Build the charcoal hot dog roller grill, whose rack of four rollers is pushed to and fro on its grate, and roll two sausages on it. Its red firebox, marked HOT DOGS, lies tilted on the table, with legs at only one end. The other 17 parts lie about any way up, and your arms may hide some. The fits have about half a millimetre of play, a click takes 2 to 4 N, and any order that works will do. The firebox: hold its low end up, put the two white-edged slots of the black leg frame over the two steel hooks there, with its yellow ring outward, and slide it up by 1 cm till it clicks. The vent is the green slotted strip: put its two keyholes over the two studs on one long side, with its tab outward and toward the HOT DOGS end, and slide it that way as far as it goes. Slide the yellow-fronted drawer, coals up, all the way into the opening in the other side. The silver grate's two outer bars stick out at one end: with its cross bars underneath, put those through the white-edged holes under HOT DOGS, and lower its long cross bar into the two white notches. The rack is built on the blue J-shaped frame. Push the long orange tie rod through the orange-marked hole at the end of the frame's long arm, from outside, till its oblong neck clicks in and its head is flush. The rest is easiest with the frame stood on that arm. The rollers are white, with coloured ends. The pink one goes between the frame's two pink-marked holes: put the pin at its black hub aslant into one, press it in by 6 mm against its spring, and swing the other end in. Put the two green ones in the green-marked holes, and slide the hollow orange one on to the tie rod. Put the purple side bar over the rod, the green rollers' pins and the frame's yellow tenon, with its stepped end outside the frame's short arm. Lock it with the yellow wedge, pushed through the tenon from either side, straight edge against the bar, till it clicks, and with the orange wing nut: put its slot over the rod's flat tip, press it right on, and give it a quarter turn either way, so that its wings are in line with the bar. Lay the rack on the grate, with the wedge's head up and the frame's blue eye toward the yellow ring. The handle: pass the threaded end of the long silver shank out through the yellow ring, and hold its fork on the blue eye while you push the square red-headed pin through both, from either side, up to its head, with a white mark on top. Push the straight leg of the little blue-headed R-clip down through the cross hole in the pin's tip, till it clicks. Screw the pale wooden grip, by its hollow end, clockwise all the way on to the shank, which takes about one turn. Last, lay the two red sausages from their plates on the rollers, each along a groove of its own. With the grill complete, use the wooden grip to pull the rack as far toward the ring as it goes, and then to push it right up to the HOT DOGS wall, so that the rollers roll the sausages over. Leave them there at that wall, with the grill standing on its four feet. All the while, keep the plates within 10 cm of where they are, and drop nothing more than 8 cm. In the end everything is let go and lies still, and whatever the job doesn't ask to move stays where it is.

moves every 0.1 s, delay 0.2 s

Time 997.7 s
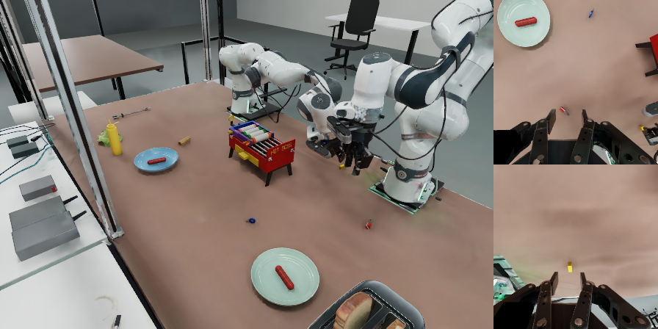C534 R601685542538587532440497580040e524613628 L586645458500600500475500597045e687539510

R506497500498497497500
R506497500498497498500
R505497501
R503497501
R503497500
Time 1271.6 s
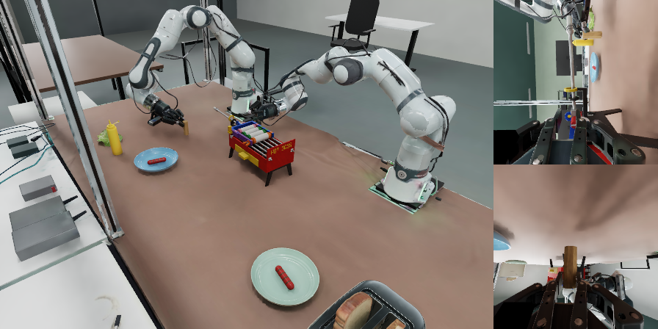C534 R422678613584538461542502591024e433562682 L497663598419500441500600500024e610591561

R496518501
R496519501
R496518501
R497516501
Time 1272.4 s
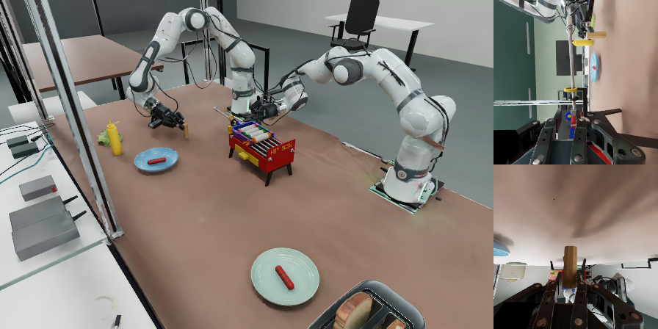C534 R422682613584538460542501591024e431565681 L497663598419500441500600500024e610591561

R497511501
R497511501
R497510501
R498507501
R498504501
hold
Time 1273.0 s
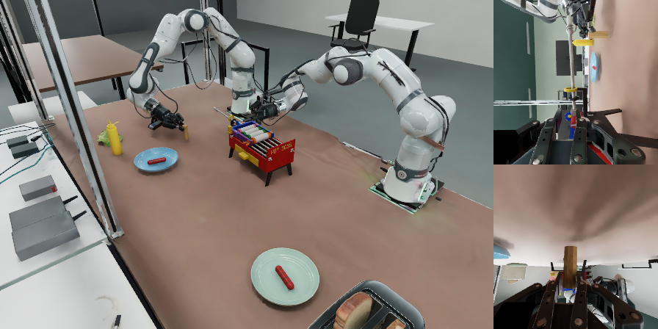C534 R421684613584538460543501590024e430566681 L497663598419500441500600500024e610591561

hold
R500498501
R500498501
R500498501
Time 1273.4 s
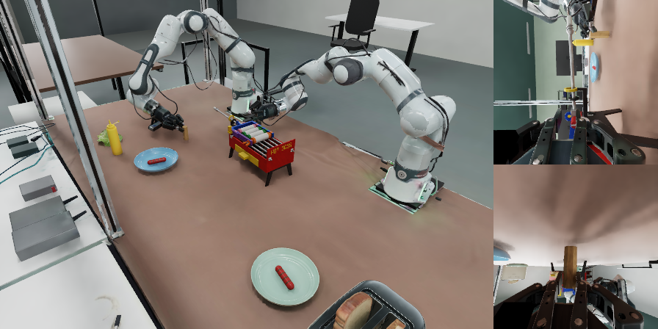C534 R421685613584537460543501590024e430567681 L497663598419500441500600500024e610591561

R500498501
R500498501
R500498501
R500498501
R501498501
R501498501
R501498501
R501498501
R501498501
R501498500
R501501500501500501490
R501504499
R501504499
R501504499
R502504499
R502504499
R502504499
R502503499
R502503499
R502503499
R502503499
R502503499
R503503499
R503503500
R503502500
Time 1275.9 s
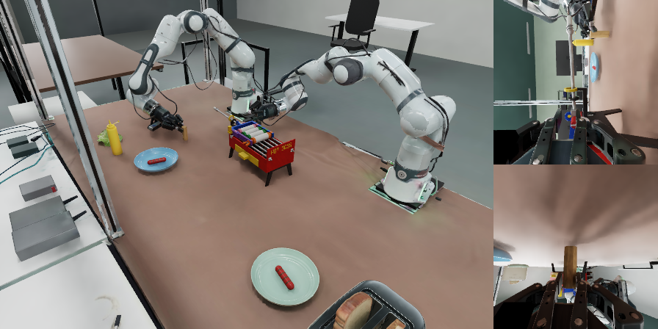C534 R420686613583538459544501590024e430567681 L497663598419500441500600500024e610591561

R503502500
R503502500
R502501500
R502501500
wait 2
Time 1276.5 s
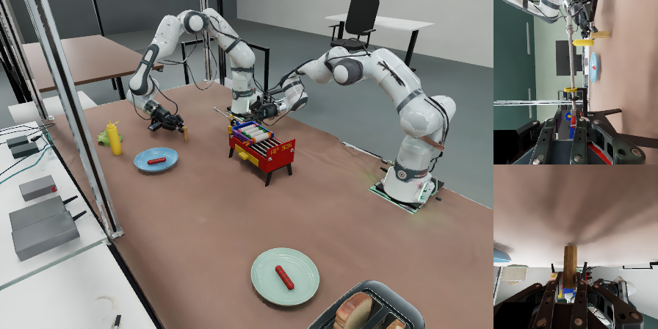C534 R421686612583538460543501590024e430567680 L497663598419500441500600500024e610591561

R500502501
R500504501
R500503501
R500503501
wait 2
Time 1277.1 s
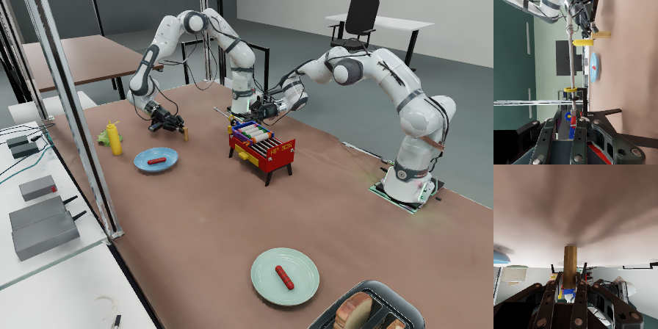C534 R421687613583538460543500590024e429568680 L497663598419500441500600500024e610591561

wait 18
R498501501
R498502501
R499502501
R499502501
hold
hold
hold
hold
R499501501500500500534
R500501500500500500534
R500501500500500500534
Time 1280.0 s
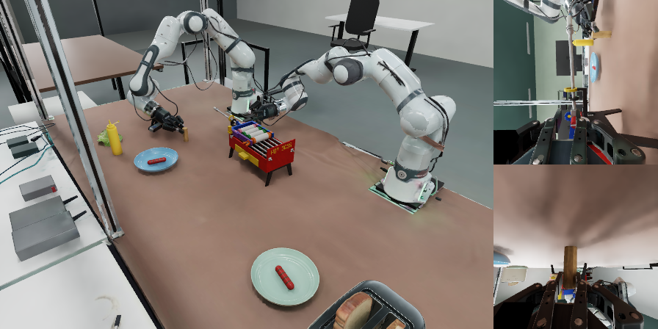C534 R421687613583539460543500590024e429568680 L497663598419500441500600500024e610591561

R500501500500500500525
R500500500500500500513
hold
hold
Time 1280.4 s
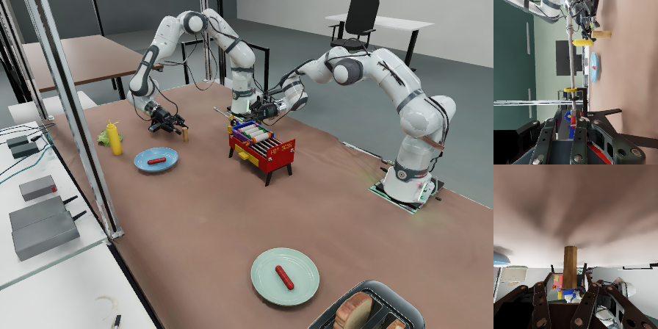C534 R421688613583539460543500590057e429568680 L497663598419500441500600500024e610591561

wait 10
R500497500504500507500
R500494500507500514500
R502491500510500520500
R508484500512500523500
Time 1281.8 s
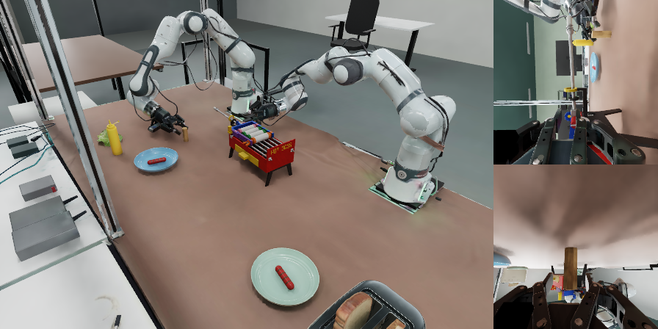C534 R420689613582541460544501590058e430567680 L497663598419500441500600500024e610591561

R512480502514500525500
R514479505515501525500
R514482508515502525500
R513484510515502524500
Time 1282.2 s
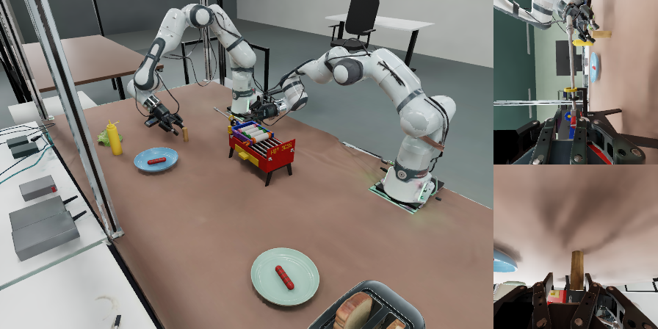C534 R418688610571561465542503591058e438559679 L497663598419500441500600500024e610591561

R512488511515502524500
R510489511514503524500
R510491510513503524500
R509491510513503524500
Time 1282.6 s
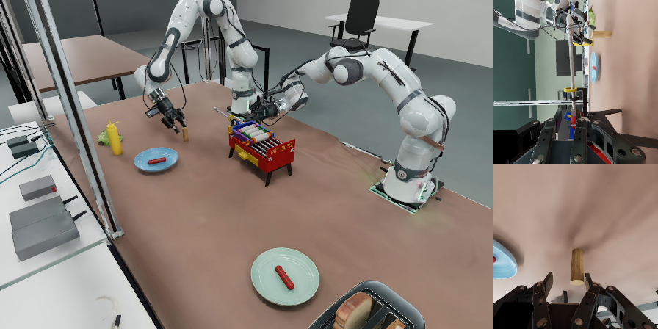C534 R418685610554580474541502591058e452548678 L497663598419500441500600500024e610591561

R509492510513503524500
R509492510512504524500
R508493509511504522500
R508493510510504521500
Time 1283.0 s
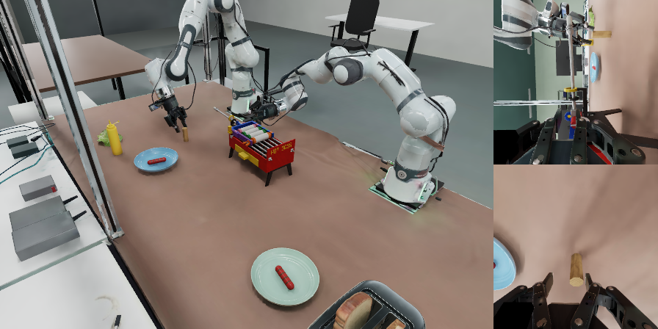C534 R419685610532594486540500592058e462542678 L497663598419500441500600500024e610591561

R507494510508504519493
R506494509507504517493
R506494509505504513493
R506494508503503510500
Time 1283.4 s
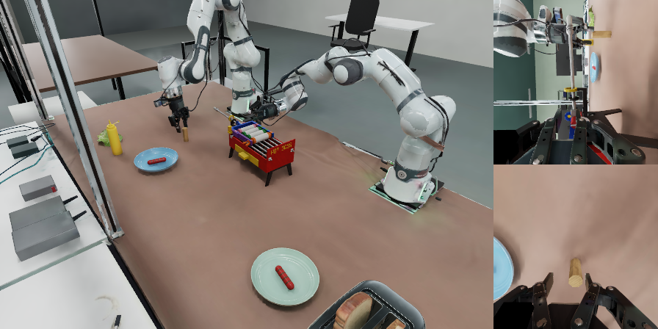C534 R419686611512599496540499592054e469540678 L497663598419500441500600500024e610591561

R505493507501503507500
R504493507500503505500
R504492508500504503500
R504492508500504502500
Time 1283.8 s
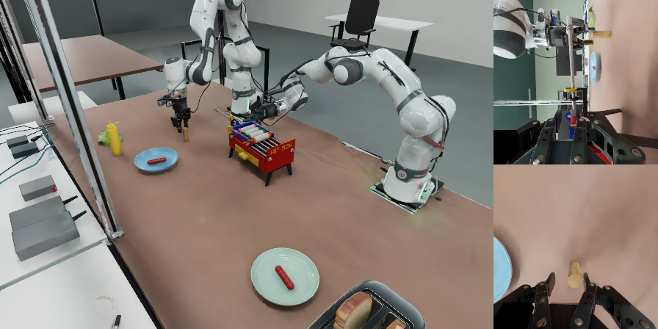C534 R419686611503600500540499592051e470539678 L497663598419500441500600500024e610591561

R505492507500504502500
R506492507500504502500
R506492506500503502500
R506492506500503502500
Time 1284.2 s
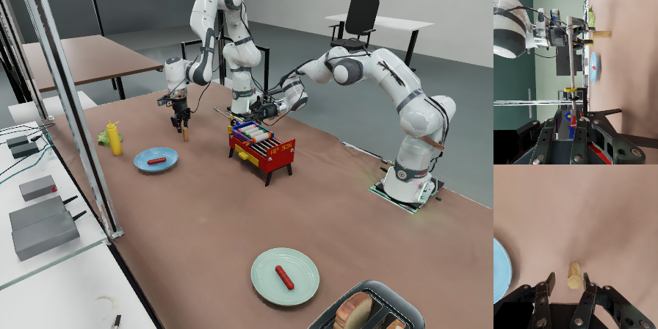C534 R419686611502600500540499592051e470539678 L497663598419500441500600500024e610591561

R506492506500503502500
R506492507500504502500
R505492507500504502500
R505492507499504502500
R506492507499503501500
R506492506499503501500
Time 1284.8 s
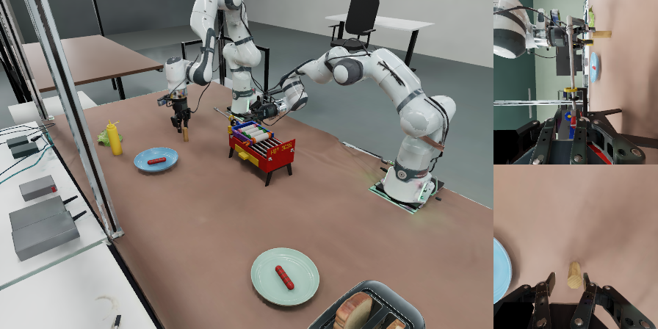C534 R419686611502600500540499592051e471539678 L497663598419500441500600500024e610591561

R506492506499503501500
R506492506499503501500
R506492506499503501500
R506492506499503501500
R506492506499503501500
R506494504
R504496502
R503498500
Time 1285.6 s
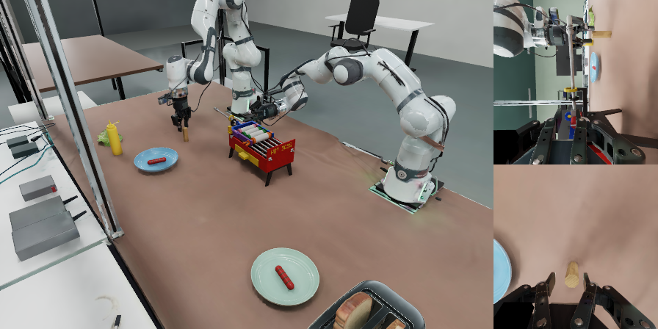C534 R420685613501600500541500591051e472538680 L497663598419500441500600500024e610591561

hold
hold
R501501498
R501501498
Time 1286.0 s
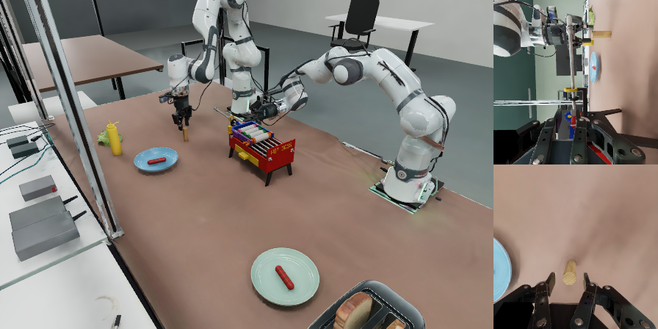C534 R420684613501600500542500591051e473537681 L497663598419500441500600500024e610591561

R500506498500501500492
R500509499500501500492
R500510499500501500493
R500513499
R499515499
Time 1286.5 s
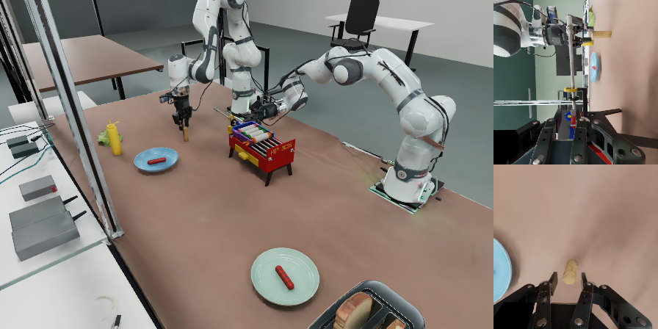C534 R421684613500600499543501590043e473537681 L497663598419500441500600500024e610591561

R498514498
R497515498
R497516497
R497515497
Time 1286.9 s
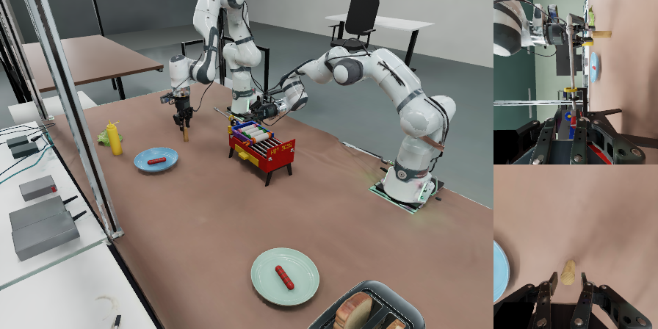C534 R421685614500600499543501590042e473537680 L497663598419500441500600500024e610591561

R497515497
R497513497
R497511497
R497510497
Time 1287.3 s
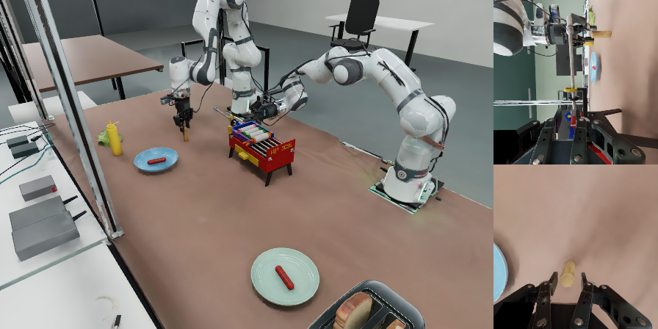C534 R421687614500600499543501590042e473538680 L497663598419500441500600500024e610591561

R497510496
R497510497
R496510497
R496510497
R496510497
R497510497
R497510497
R497509497
R496507496
R496506496
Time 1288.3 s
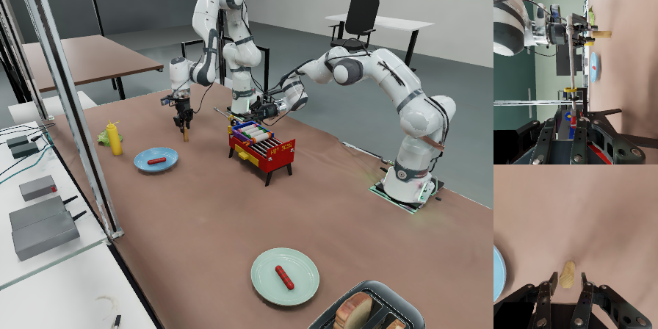C534 R421688614500600499544501590042e472538679 L497663598419500441500600500024e610591561

R496505496
R496504496
R495504496
R496503496
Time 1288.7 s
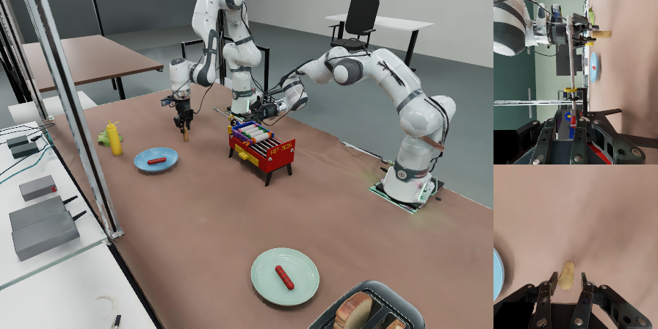C534 R422689614500600499544501590042e471539679 L497663598419500441500600500024e610591561

R497503497
R497502499
R498501499
R498500500
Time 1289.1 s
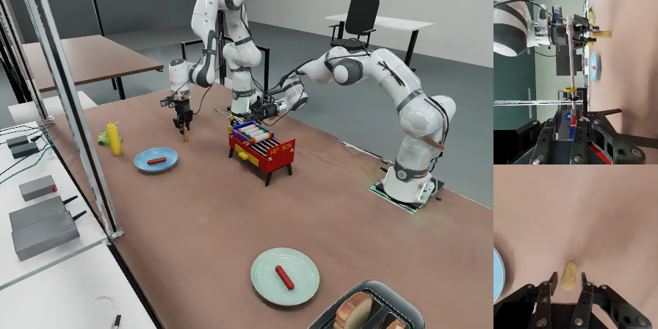C534 R421689613501600499543501590042e471539678 L497663598419500441500600500024e610591561

R498500500
hold
hold
hold
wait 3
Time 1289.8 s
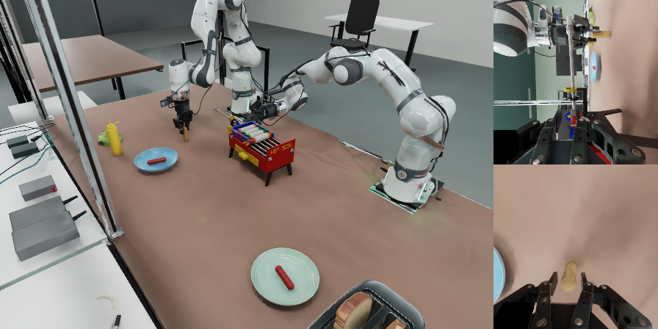C534 R421689613500600499543501590042e471539678 L497663598419500441500600500024e610591561

hold
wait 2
R500500500501500500460
R500500500501500500460
R500500500501500500460
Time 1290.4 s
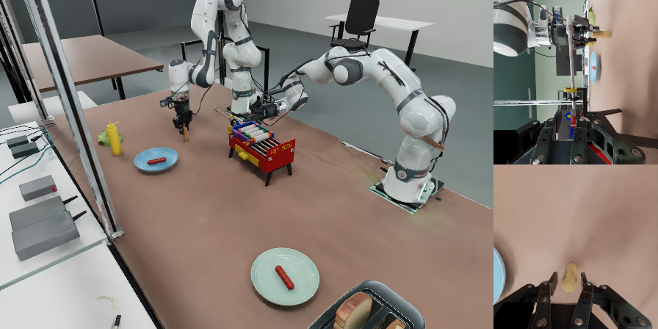C534 R420690613500600499543501590042e470539677 L497663598419500441500600500024e610591561

R501500501500500499474
R501500501500500499476
R501500501500500499476
R501500501500500499476
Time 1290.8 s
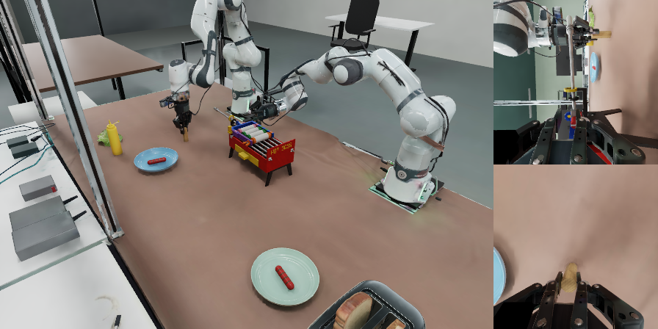C534 R420690613500600500543500590025e470539677 L497663598419500441500600500024e610591561

hold
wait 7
R501488500
R501476500
R501465501500498500490
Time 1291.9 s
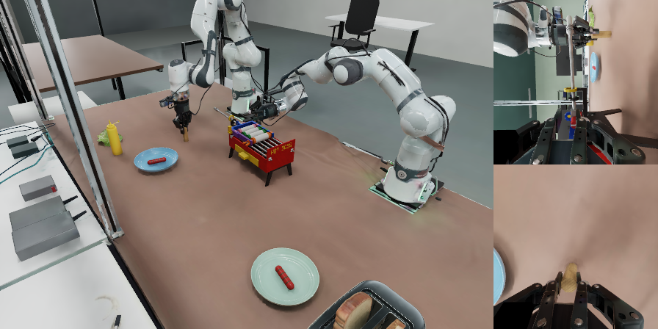C534 R420690613500600500544500590025e470539677 L497663598419500441500600500024e610591561

R500456502
R501454511500495499490
R502457519501492497490
R503466532502488493490
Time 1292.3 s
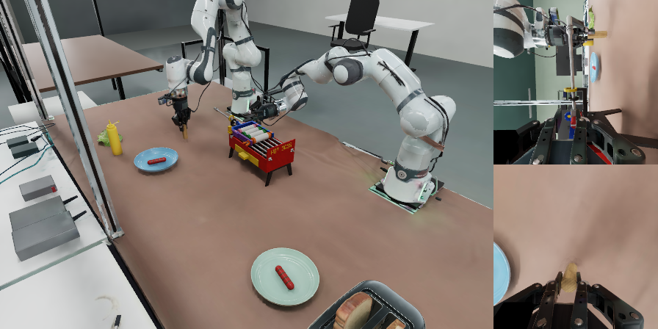C534 R420684613502600501543498590025e472538680 L497663598419500441500600500024e610591561

R503475541503484491490
R504481546501481488490
R506484547500480486490
R510484545498480485490
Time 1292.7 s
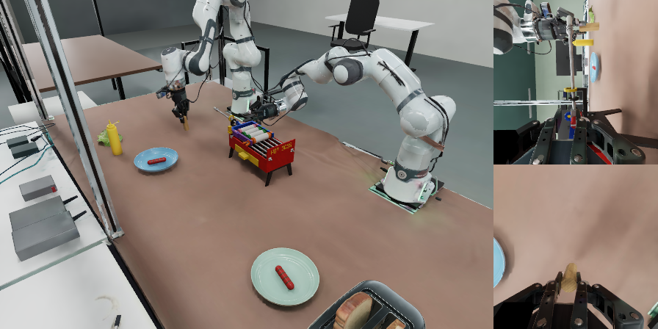C534 R420676621510599506530492595025e476535686 L497663598419500441500600500024e610591561

R512482542496480485490
R515479537494480485490
R517478534492480485490
R518476531490481486490
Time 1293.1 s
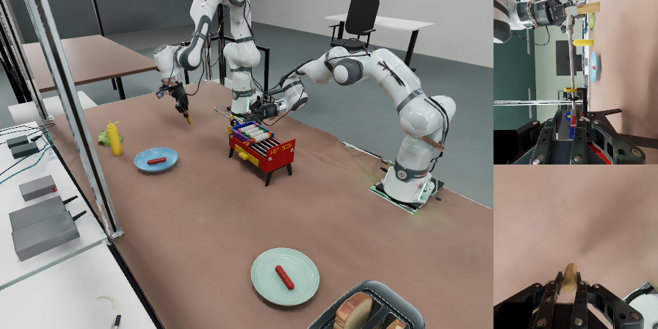C534 R423674634526596509508489599025e477535689 L497663598419500441500600500024e610591561

R518475529489482486490
R519474526487483486490
R520474524485484486490
R520473521484484487490
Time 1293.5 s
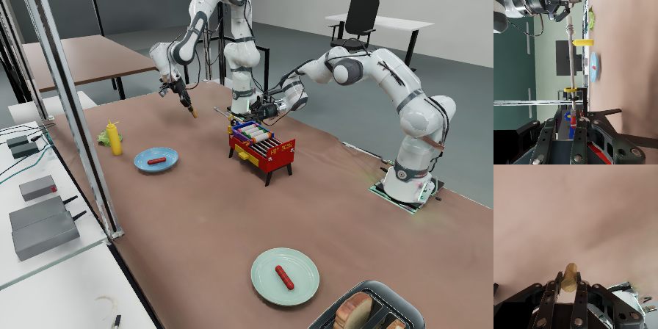C534 R428670644542591507487498599025e478534693 L497663598419500441500600500024e610591561

R519473519483485488490
R519472517482486489490
R519472515480486489490
R519471514479487490490
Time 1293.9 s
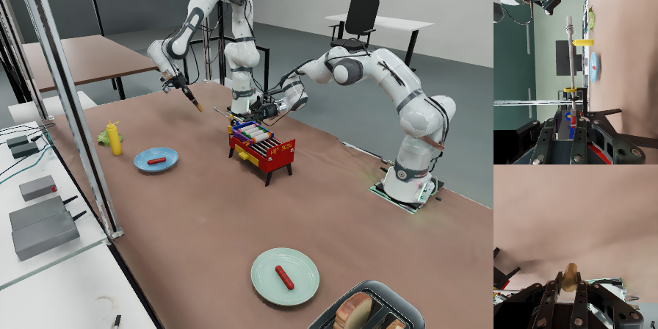C534 R433664650555583502471517594025e479533696 L497663598419500441500600500024e610591561

R519470512479488491490
R518473510478489492490
R517476509478489492490
R515483507477490493490
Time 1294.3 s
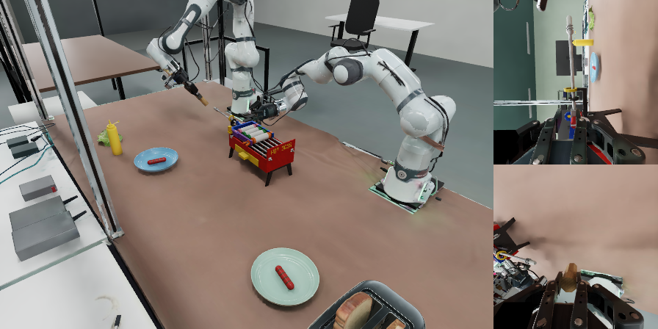C534 R439657653566575494462540583025e480533699 L497663598419500441500600500024e610591561

R514490506476491494490
R512497504476492495490
R512503504476493495490
R512508503476494495490
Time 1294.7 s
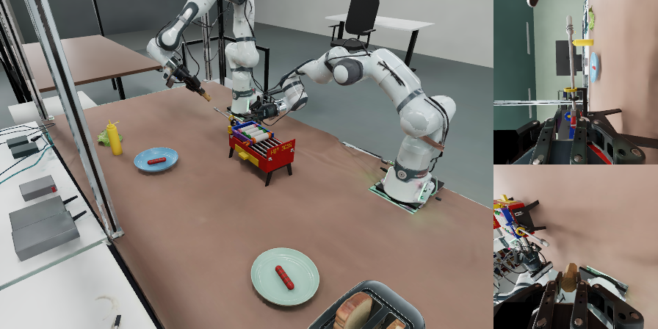C534 R443652654573566485457562566025e480533700 L497663598419500441500600500024e610591561

R512511503475494494490
R511511502475495495490
R509511502475496496490
R508509502475497497490
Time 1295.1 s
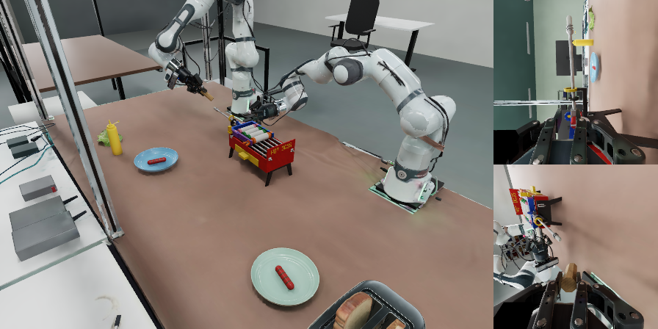C534 R445652654578557474456579543025e477533700 L497663598419500441500600500024e610591561

R508508502475497498490
R508507501475498499490
R507506501474499499490
R507506500474500500490
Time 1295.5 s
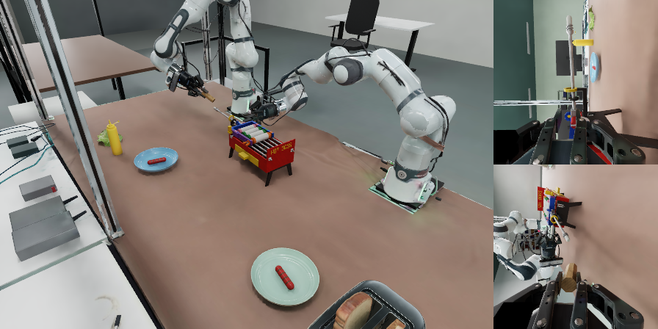C534 R446654653580547463456588517025e471535698 L497663598419500441500600500024e610591561

R506506500474501501490
R505506500475502502490
R505505500475503503490
R505505501475504504490
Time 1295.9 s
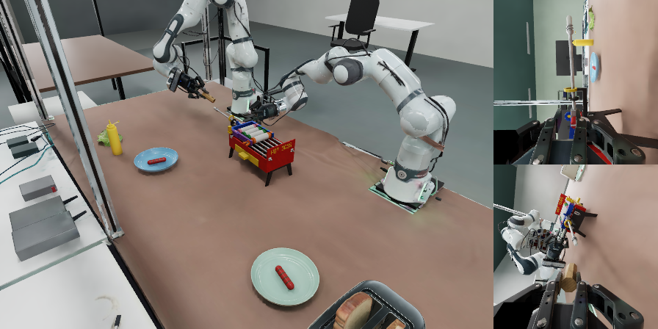C534 R447655652580536453455589491025e465537696 L497663598419500441500600500024e610591561

R505504501475505504490
R504504501476506505490
R503504500476506506490
R502504500477507507490
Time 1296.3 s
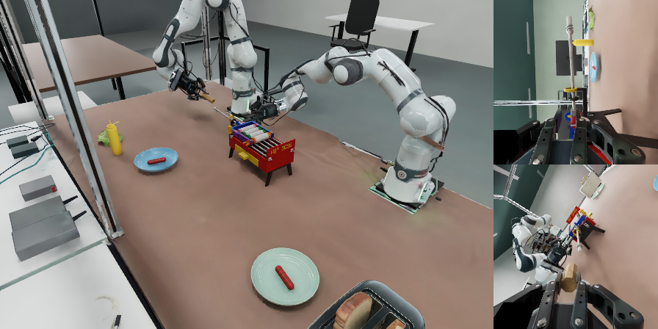C534 R446656651577526442449581469025e459539696 L497663598419500441500600500024e610591561

R502503500477507507490
R502503500478508508490
R502503501478509508490
R502503501480509508490
